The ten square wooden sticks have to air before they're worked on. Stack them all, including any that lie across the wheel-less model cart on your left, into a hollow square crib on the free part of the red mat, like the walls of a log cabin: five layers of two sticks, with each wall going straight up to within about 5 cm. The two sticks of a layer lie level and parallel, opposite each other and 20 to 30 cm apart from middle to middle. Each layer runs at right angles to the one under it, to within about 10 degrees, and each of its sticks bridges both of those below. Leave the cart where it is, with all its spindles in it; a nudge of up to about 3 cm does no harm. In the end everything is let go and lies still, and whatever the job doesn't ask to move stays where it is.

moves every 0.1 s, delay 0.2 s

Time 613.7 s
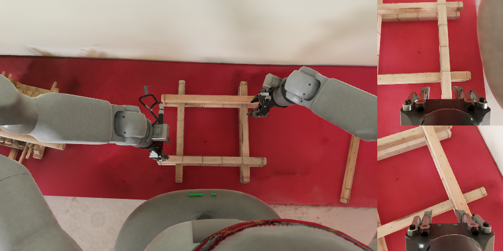C574 R553783345469594513536499593045e623659278 L483774304528596498494500400046e406630292

R518499494500509500500e512493491 L476495502
R516499494500508501500e511492492 L475496501500501502500
R521500494501510500500 L469494502500502503500
R528502490500512499500 L462493504500501504500
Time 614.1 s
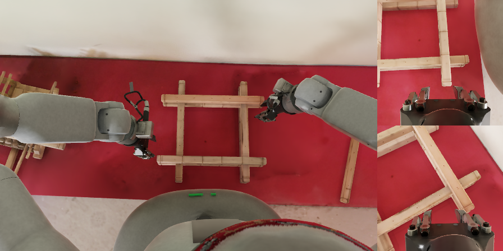C574 R560783342470594517548500588045e628658273 L473771306525597498493499400046e402625288

R517500492499508500500 L475495502e487495487
R516498496500508501500 L474496503501501502500e485497485
R520499495501511501500 L469495503501501502500
R527502491500512500500e512492487 L463494503500501503500
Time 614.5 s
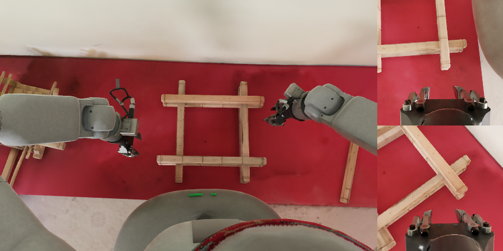C574 R569784339473594521560500580045e633657267 L461769307521598497491499400046e397621284

R518501494500508500500e507490495 L474496503
R517500495500507499500 L474496504501501503500
R520501492500510500500 L468495503501502503500
R526501491500512500500 L462495503500501503500e485497480
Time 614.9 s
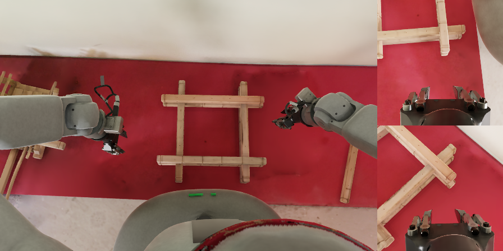C574 R577784337477594525571499570045e637655262 L448767308518598498489500401046e392618278

R518501494500508500500 L473497503e489500485
R516500496500508501500 L475496505501500502500
R519500495500511501500e507493492 L469494505501502503500
R526501493500513500500e508492490 L460495503500501504500
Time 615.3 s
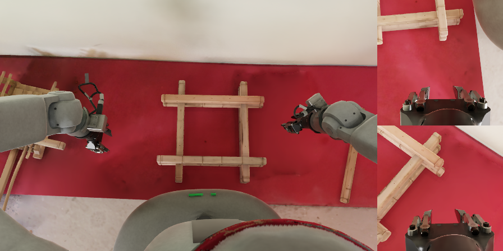C574 R585785334480594527579499561045e639654258 L437765309515599498488499401046e388617273

R518501494500508499500 L473497503
R517501494500507500500 L473497503501500502500e491502486
R520502493500510500500 L468496503501501503500e489502483
R527502492501513500500 L462496505501501503500
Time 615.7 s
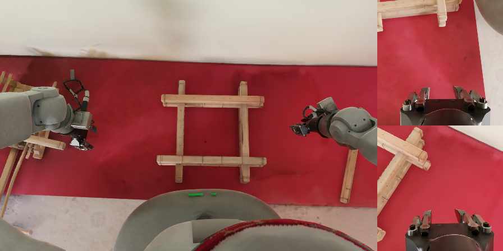C574 R593785331484594530588500548045e642652254 L425763311511599498485499401046e385615268

R516500495501508500500 L475497505
R517500495500508500500 L472498503500500503500
R519500495500511501500 L467496502500501503500
R526502493500512500500 L460496504501501504500
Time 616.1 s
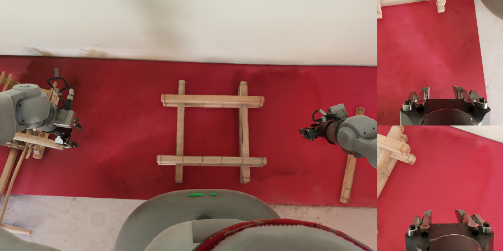C574 R601786328488594532593499536045e644651250 L414762312508600498484500401046e383615264

R518501495500508500500 L472498502
R517501496501508500500 L473498502500500503500e494505489
R522501495501511500500 L467497503500501503500e493506487
R526502492500512500500 L461497505501501503500
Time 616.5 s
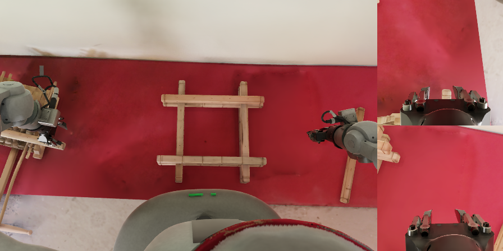C574 R609787325492594533597500523045e645650246 L402761313504600499483499401046e381614260

R518501496500508500500 L473497504
R519501497501508499500 L472497503500500502500
R522502495501511500500 L467498503500501503500
R526503492500512500500 L459498504501501504500
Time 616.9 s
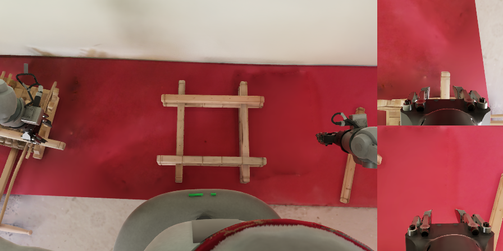C574 R618788323498594534600500507045e647649243 L390760315502600499481499402046e379616257

R519501496500508499500 L472498502e496505493
R520501496500508499500 L471498502500500502500e496506493
R525502494501511500500 L468499503500501502500
R533503491501512500500 L460498504501500503500
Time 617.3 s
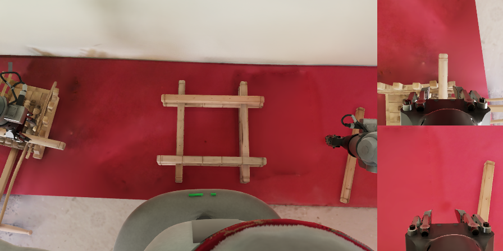C574 R625789320502594534600500494045e648648240 L378759316499600499479499402046e378617255

R523502494500508500500 L472499503
R524502495500506500500 L471500502
R525503494500506500500 L470500502500501502500
R530503492500506499500 L469499504
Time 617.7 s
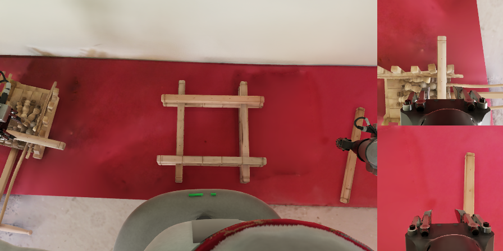C574 R634790316506594533598500482045e648648238 L367759317497600500479499402046e378618255

R523502494500505499500 L476499505e500506501
R515502496500503500500 L484499503e499506499
R512502497 L486499502
R512502496501501500500 L487500501
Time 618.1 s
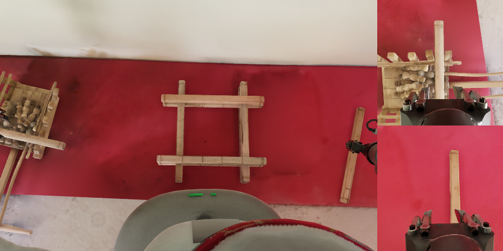C574 R644791313509594533597500475045e649647236 L356759319495600500479499402046e378620256

R512502496 L487500501
R510502496500501499500 L491499503
R509501498 L492500503
R508501498 L492500503
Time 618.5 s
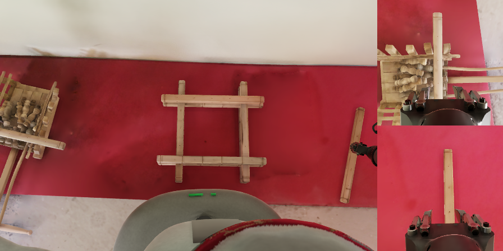C574 R648792312509594533597500474045e649647236 L352759318495600500479499402046e378621257

R508501497 L492500503
R508501498 L493500503
R505500499 L496499503
R502500500 L499499502
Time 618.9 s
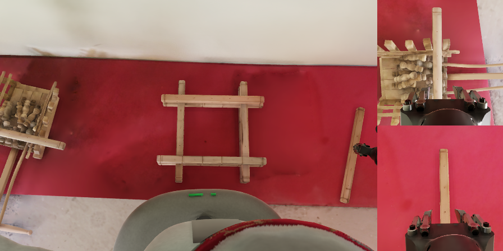C574 R650792311509594533596500474045e649647235 L349759319495600500479499402046e379622258

L501500502
L500500502
L500499502
L501499502
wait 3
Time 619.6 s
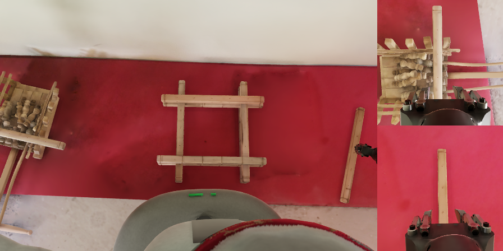C574 R651792311510594533596500474045e649647236 L349759319495600500479499402046e379623259

hold
R500506499 L501508501
R500513499 L501516502
R499521498 L501527501
R499526499 L499534500
R499519499 L499524499
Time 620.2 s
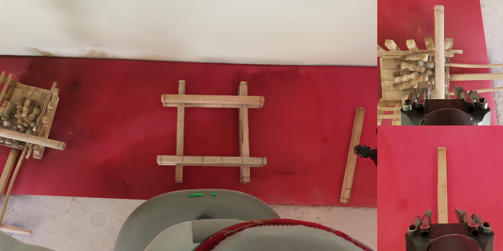C574 R651797311510594533596499474045e648649237 L350765320495600501479500402046e381625262

R499518500 L497523499
R500522501 L498529501
R499523500 L499530498e507526508
R499519500 L496523499e505523504
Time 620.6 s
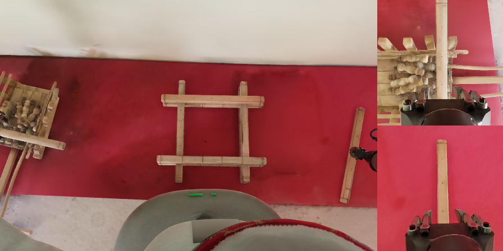C574 R651805310510594533596499474045e646655241 L351777321495600500478499402046e384633268

R500512501 L496515500
R500509500 L498510500
R500504501500501500460 L498504500501499501460
R499501501500501501460 L498502499500499501460
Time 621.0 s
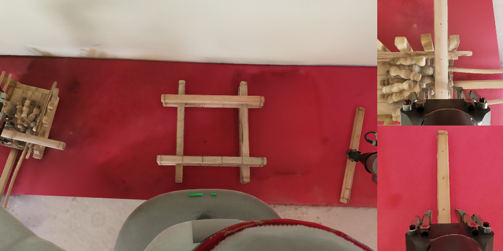C574 R651810310510594533597499474045e644659243 L350783320495600500478499402046e386640270

R499500501500501501466 L500501499500500500466
R501500500500500500481 L499500499500500500480
R500500500500500500481 L499500499500500500480
R500500500500500500481 L499500499500500500480
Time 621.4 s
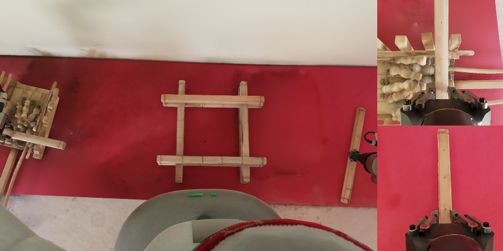C574 R651811310509594533596500473020e643660243 L350784321494600501479499402022e386640270

R500496500 L499497499
R500492500 L499494499
R500484501 L499489499
R501478502 L498486498
R501470502e511482482 L499482498
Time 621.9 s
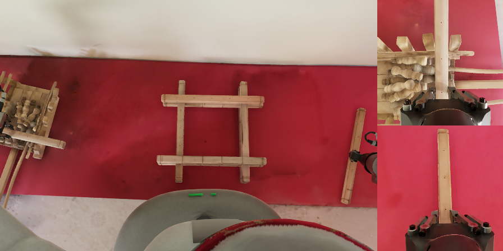C574 R651809310509594532596500473020e645657241 L350782321494600501479500402022e385638269

R501465502e512479479 L499479498
R500463503 L500477499
R500464504 L500477499
R500479502 L501487499
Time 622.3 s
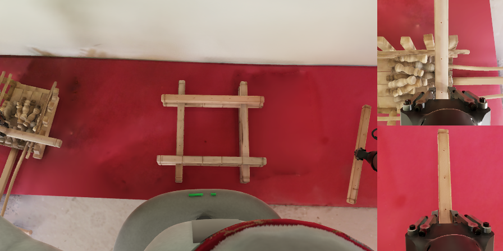C574 R651798310510594532596499473020e648652237 L350775321494600501479500402022e383633266

R501491502 L500496499
L500500497
L499500498
L499500498
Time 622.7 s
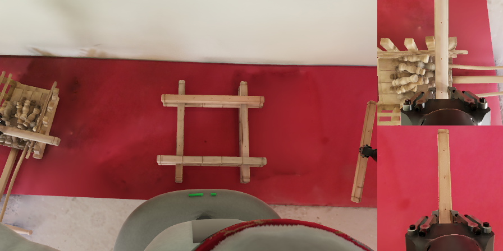C574 R651792310509594533596500473020e649647233 L350770321494600501479500402022e381630264

L498500498
L498500499
L499500499
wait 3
R495500501 L508500500
R491500502 L516500501
R484500503 L530500504500498499490
R480500504 L537500505500496499490
R484500504 L530500504
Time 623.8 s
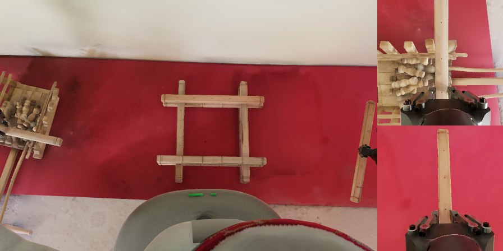C574 R649791310510594532596499473020e649647233 L354770320493600500481499402022e381628263

R484500504 L530500504500496499490
R482499504 L533500504500492500490
R476499505500499501490 L543501506501491498490e498502496
R484499504 L529500506501496498490e498503496
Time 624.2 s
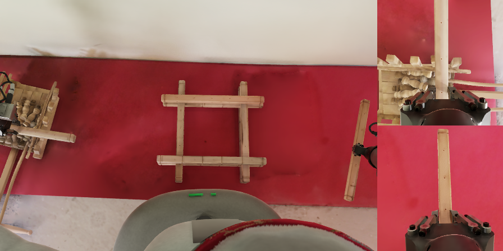C574 R643791311510594532596499473020e649647234 L366771321493600499489499401022e381627263

R482499504 L528500504501493498490
R476498504500498500490 L531500503500487500490
R470498505 L537501504500489499490
R469498506501498501490 L538501506500489499490
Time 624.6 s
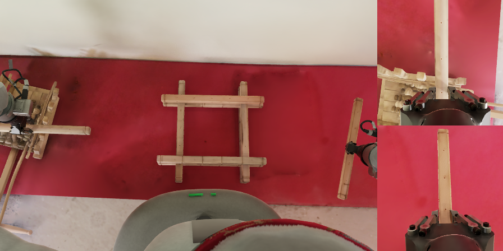C574 R636790313510594532597499475020e649648236 L377771322493600499503499400022e381627263

R469497506500498501490 L538501505500486499490
R470497506500497501490 L535500505500489499490e501507503
R470497506500497501490e497510501 L535500506501490499490e501508502
R469497504500497500490e497511502 L537501505501487499490
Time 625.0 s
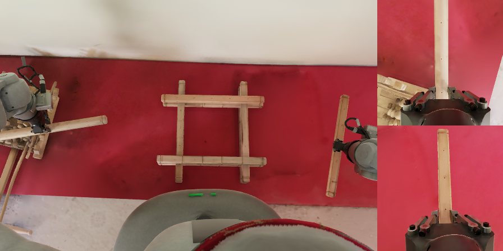C574 R625789316508594533597499478020e648651238 L390771323494600498521499402022e382628265

R470496505 L533501504500489499490
R469496506501497501490 L535501505500489499490
R469497506 L536501506500486500490
R471497506500498501490 L534501504500489499490
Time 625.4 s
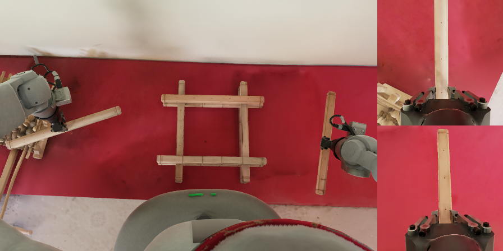C574 R616788317508594533598498481020e647653239 L401771324495600497536499407022e383631266

R470496506500497502490 L535500505501490499490
R469496505500497501490 L535501504501487500490
R471497504 L535501504500490499490
R469497504500497501490 L529500505500490501490
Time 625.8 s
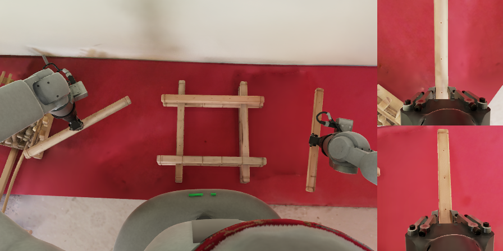C574 R606786319507594533599499484020e645656242 L414772325496600497554499416022e386632271

R468496505500497501490e493514505 L530502503500486501490e527485531
R471496504e493513504 L529501503500490501490
R469496505500498501490 L528501503500490500490
R469496505500497501490 L532503503500486500490e521498520
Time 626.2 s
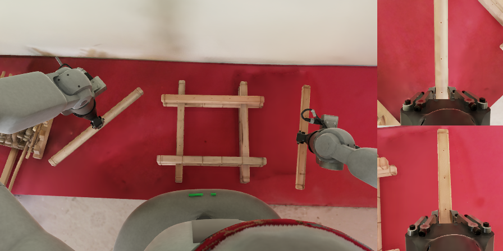C574 R595785321506594533599499487020e643660245 L427773326497600496568499427022e396626283

R469497504500497501490 L531502504500489500490e522496520
R471497504500497501490 L530501503500490500490
R468497505500497501490 L532502504500487501490
R471497504 L532502503500489500490
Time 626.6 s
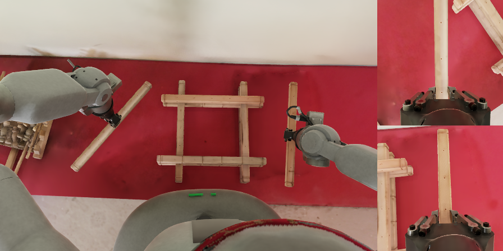C574 R584783324504594534600499491020e639664249 L439774327497600495582500442022e404626290

R469497504500498501490 L533502504500489499490e524498518
R468498504500497501490e487517508 L533503504500486500490e529497520
R470498504500497501490e488516506 L529502505500490501490
R471499503 L528503505500489500490
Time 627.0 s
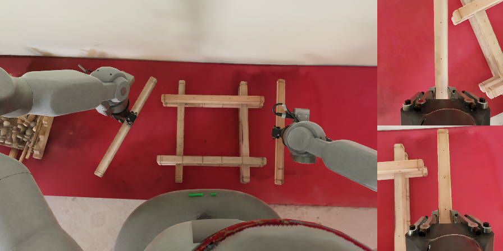C574 R575782325503594534600499493020e636667253 L451775328499600494590499457022e410628294

R469499505500498501490 L533504505500486500490
R470499504 L532503505501489500490e523503513
R475500504500498500490 L532504505501490500490e522505511
R477502503 L531505504500489501490
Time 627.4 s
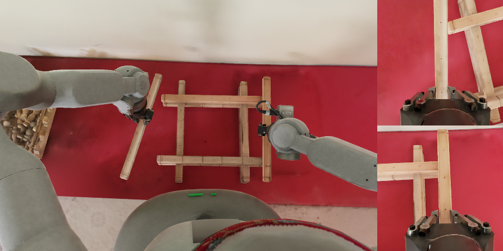C574 R563781328501594534600500497020e631673257 L465776329500600494597499476022e419630299

R476502502 L536505504500489499490
R479504501 L537506505500491499490
R481505502 L535508505500493500490e509529501
R484506502 L533508505500495500490e505534498
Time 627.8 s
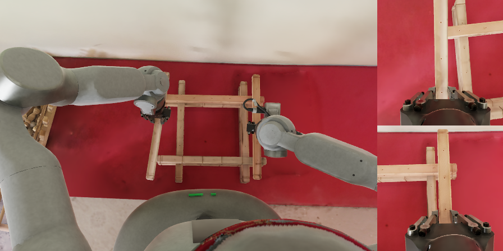C574 R556782329502594534600499498020e626676260 L476778330500600494599499489022e426634302

R489504500 L523505503500496499490
R494506499e495507498 L516506504
R495508499e496508497 L516508502e503522497
R495509499499499501490 L516509501500499500490e500526494
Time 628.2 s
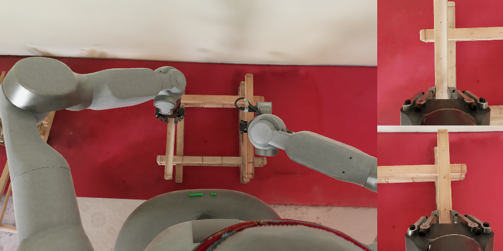C574 R551783330502594534600499498020e622679262 L486782331500600494600500496022e429644302

R495507500 L514507501
R498505500 L509504503
R497505499 L507504502e498514495
R498506498 L504506501e495518493
